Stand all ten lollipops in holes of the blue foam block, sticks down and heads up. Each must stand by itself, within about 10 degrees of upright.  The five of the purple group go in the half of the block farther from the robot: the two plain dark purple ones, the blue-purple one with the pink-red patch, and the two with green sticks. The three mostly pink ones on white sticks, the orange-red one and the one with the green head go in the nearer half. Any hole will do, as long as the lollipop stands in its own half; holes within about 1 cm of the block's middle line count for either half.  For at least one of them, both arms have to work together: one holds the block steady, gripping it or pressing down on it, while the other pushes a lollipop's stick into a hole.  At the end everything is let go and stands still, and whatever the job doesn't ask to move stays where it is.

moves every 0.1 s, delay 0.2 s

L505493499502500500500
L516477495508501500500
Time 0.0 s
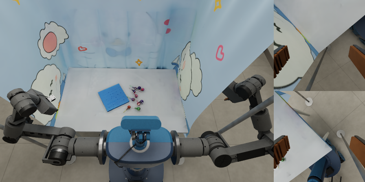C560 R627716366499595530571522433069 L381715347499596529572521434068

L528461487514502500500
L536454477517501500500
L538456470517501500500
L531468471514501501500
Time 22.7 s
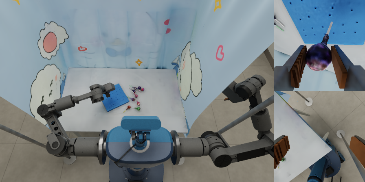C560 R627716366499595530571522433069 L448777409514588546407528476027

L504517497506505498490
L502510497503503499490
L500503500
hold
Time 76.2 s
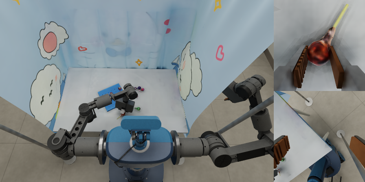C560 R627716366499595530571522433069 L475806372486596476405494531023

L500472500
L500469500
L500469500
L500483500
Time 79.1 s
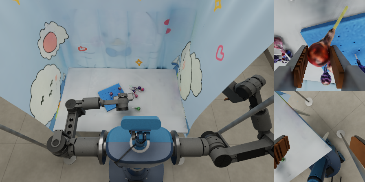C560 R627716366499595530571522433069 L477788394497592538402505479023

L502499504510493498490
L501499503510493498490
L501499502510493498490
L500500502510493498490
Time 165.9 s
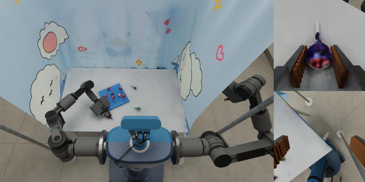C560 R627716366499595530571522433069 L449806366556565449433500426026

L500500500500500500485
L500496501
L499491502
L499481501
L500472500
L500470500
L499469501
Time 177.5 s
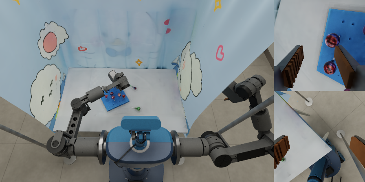C560 R627716366499595530571522433069 L455778430477588541564545438035

L500500500507475488500
L500499500501496498500
hold
hold
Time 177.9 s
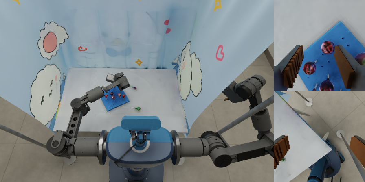C560 R627716366499595530571522433069 L455778430477588541593532484035

hold
L502503501501500500500
L507509505505499499500
L516515508509498497500
L525521509512499496500
L535524507514500494500
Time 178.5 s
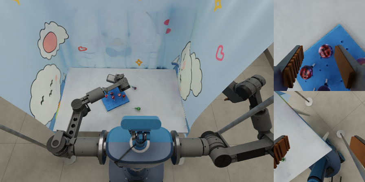C560 R627716366499595530571522433069 L457781431477586545594532487035

L544524503515501491500
L551522498514502488500
L553518493513503487500
L554514488511505487500
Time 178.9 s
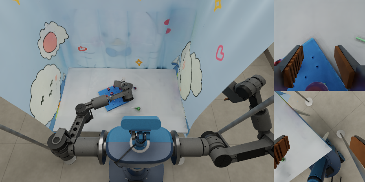C560 R627716366499595530571522433069 L473790434487577562597522494035

L549509485508505487500
L538505486506504489500
L523503491504502494500
L508502496
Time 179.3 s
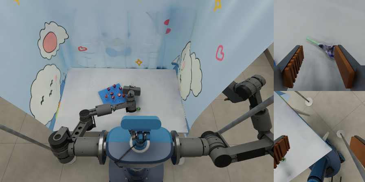C560 R627716366499595530571522433069 L494795429505567574599504490035

hold
hold
hold
hold
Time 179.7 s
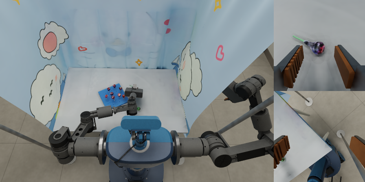C560 R627716366499595530571522433069 L499796427508565575599500489035

L500504503
L500508505
L500509506
L501510505
L501511506
L501512507
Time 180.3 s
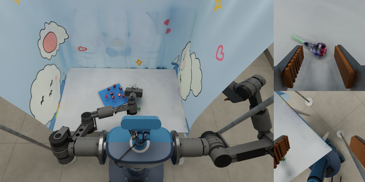C560 R627716366499595530571522433069 L498799429508565575599500490035

L501508505
L501507503
L501507504
L501506504
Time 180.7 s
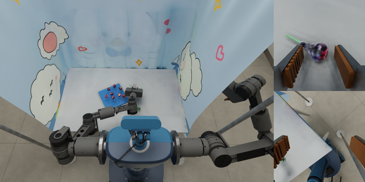C560 R627716366499595530571522433069 L499803432508565575599500490035

L501505503
L500503501
L500502501
L500501501500500500475
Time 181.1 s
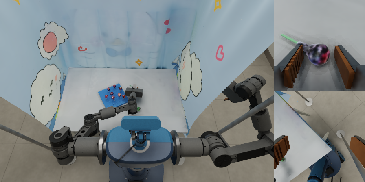C560 R627716366499595530571522433069 L499805433508565575599500490035

L500500500500500500475
L500500500500500500487
L500500500500500500487
L500500500500500500487
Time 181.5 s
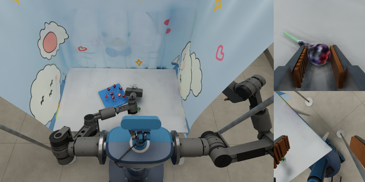C560 R627716366499595530571522433069 L499806434508565575599500489024

L499493501
L498486502
L499475501
L500467501
L499465501
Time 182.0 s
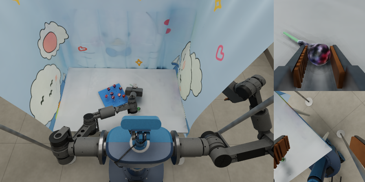C560 R627716366499595530571522433069 L499802433508566575599500489024

L499463500
L500463501
L500464501
L500479500
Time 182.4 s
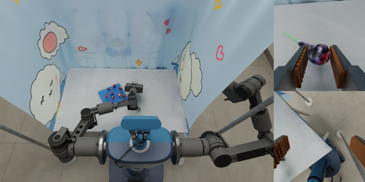C560 R627716366499595530571522433069 L499787433508566575599500489024

L500494500
hold
hold
hold
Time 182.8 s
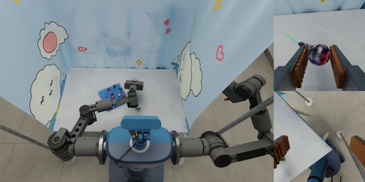C560 R627716366499595530571522433069 L499779434508565575599500489024

L498500499
L492499494499497501490
L484497488499493503490
L477494483499489504490
L471491478500487504490
L467487475501486505490
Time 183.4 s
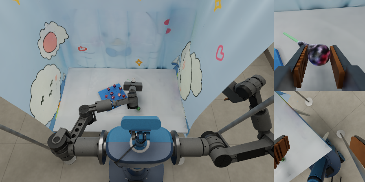C560 R627716366499595530571522433069 L494779430501567575600503497024

L464484473502485505490
L463482472503485505490
L463480473504486505490
L466480475505487505490
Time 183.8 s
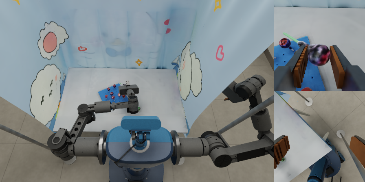C560 R627716366499595530571522433069 L479773419480565574598509519024

L471481478505489504490
L479485483503492503490
L487491490502495502490
L496497497
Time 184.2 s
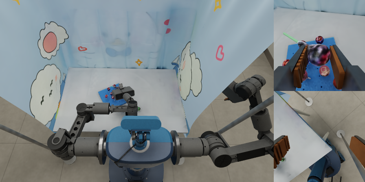C560 R627716366499595530571522433069 L466765409462558572592514537024

hold
hold
hold
hold
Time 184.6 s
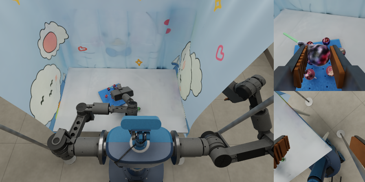C560 R627716366499595530571522433069 L463763407460556572591514540024

L498502500
L494508499501497499490
L488516498503494499490
L482522496504492499490
L478528493504490499490
L474533488505488500490
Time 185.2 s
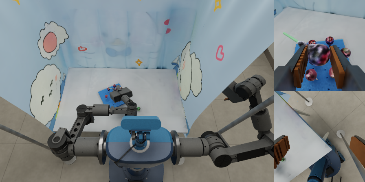C560 R627716366499595530571522433069 L460767406456554571588512545024

L472535482506487501490
L470536475506487502490
L471534470507488503490
L472532466507489504490
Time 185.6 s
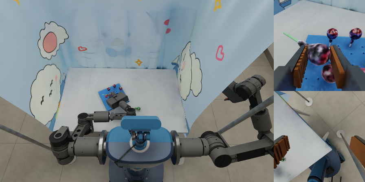C560 R627716366499595530571522433069 L449781400443548567578507562024

L475528462507491504490
L478523462507492504490
L482519464506493504490
L486514469505495503490
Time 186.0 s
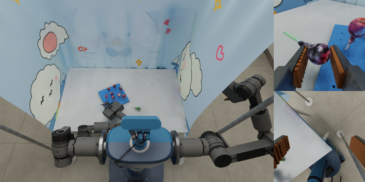C560 R627716366499595530571522433069 L437793386431538562568503574024

L490508477503497502490
L495504486
L498502495
hold
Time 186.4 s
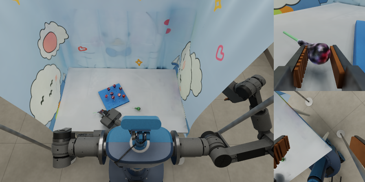C560 R627716366499595530571522433069 L432798374426531559563501578024

hold
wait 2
L501503500
L501506500
L501507500
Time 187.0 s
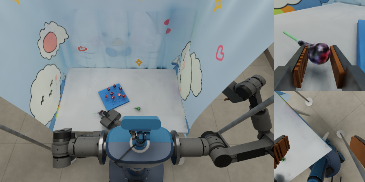C560 R627716366499595530571522433069 L431799374425531559562501578024

L500506500
L500505500
L500505500
L500505500
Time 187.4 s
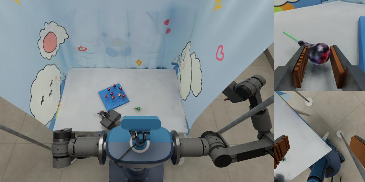C560 R627716366499595530571522433069 L431802374425531559562501578024

L500504500
L501503500
L501502500
L500503500
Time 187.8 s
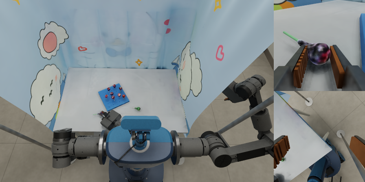C560 R627716366499595530571522433069 L431803374425531559562501578024

L500503500
L500502500
hold
L500502500
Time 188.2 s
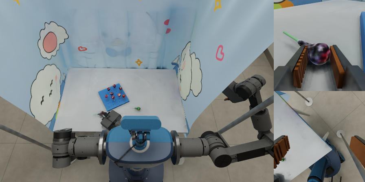C560 R627716366499595530571522433069 L431805374425531559562501578024

L500503500
L500501500501500500514
L500500500501500500512
hold
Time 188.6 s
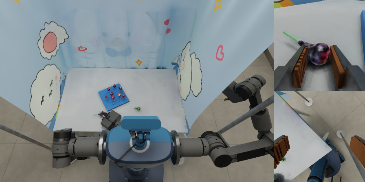C560 R627716366499595530571522433069 L431805374425531559562501578028

hold
hold
hold
L500499500498494496500
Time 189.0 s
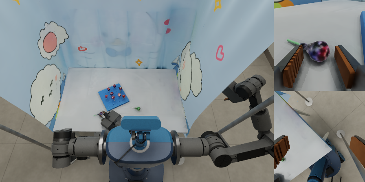C560 R627716366499595530571522433069 L431805374425531559562500578036

L499498501496488491500
L500499501495487489500
L501499500495487489500
L500500500495487489500
L499500500495487490500
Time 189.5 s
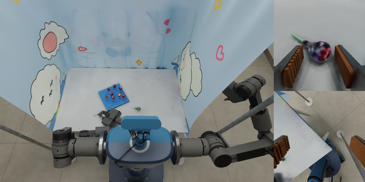C560 R627716366499595530571522433069 L431805373422544544548498588035

L499500500495486490500
L500500501495486489500
L500500501495487489500
L500500500495487490500
